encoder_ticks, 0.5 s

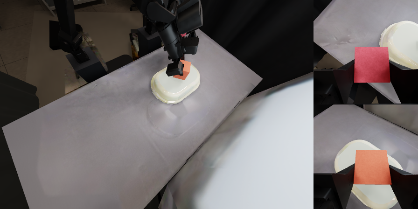R joints 39 124 106 -34 0 1, 444 102 117, 48 38 -79, 61 -79 -1, 55. L joints -14 72 57 -57 -21 -47, 268 246 136, 36 27 -89, 60 -80 0, 54. Camera 584 -209 441, -20 29 -94, 62 78 11
2487,3462,3251,1663,2048,2057,55,1890,2870,2693,1404,1813,1509,54

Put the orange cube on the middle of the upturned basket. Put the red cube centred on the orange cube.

2488,3465,3226,1692,2049,2056,49,1890,2870,2693,1404,1813,1509,48
